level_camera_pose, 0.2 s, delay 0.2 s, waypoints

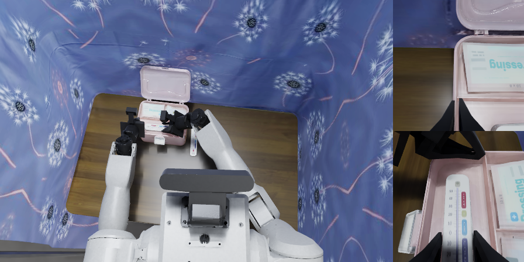R -145 1276 514, -77 64 8, 10 0 100, 33. L -265 1276 551, 9 60 80, 99 0 -11, 4. Camera 1411, 0 93 36, 100 0 0
R464819378423564508510500600033 L434819388509560580599500489004

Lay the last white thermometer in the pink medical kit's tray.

R464819378423563508510500600038 L434819388508560579599500489000
